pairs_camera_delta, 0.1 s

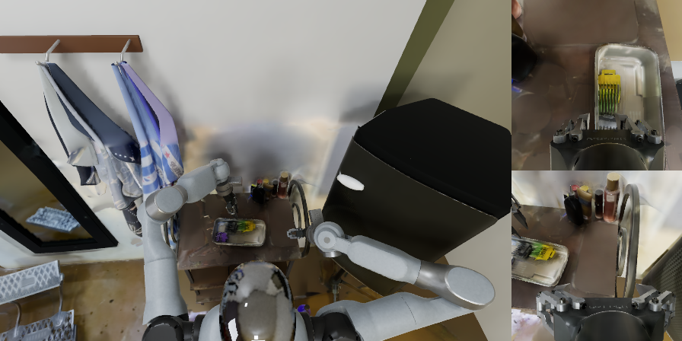R 186 253 1114, -15 14 98, 98 -13 17, 102. L -94 221 1304, 24 73 64, -3 67 -74, 41. Camera 1235, 3 -65 -76

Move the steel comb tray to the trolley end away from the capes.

L: position x=+2 y=+15 z=+15 rotation rx=-0.1 ry=+0.0 rz=+0.2 grip=-1
